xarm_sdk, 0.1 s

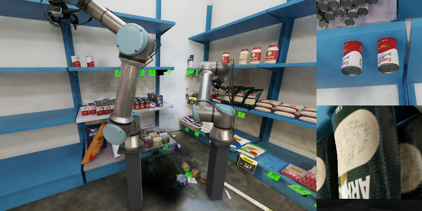R 605 -758 549, -50 -75 -44, 86 -51 -11, 88. L 199 656 1051, 84 14 -53, -17 99 0, 66. Camera -771 231 794, 96 -12 -26, -13 -99 -1
right.set_servo_cartesian([605.5, -757.6, 549.2, -166.3, 63.0, 71.7])
right.set_gripper_position(850)
left.set_servo_cartesian([198.5, 656.1, 1050.7, -179.8, 58.1, -170.2])
left.set_gripper_position(644)

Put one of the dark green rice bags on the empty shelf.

right.set_servo_cartesian([600.0, -761.6, 544.4, -166.7, 63.1, 71.1])
right.set_gripper_position(462)
left.set_servo_cartesian([198.6, 656.1, 1050.5, -179.9, 58.2, -170.2])
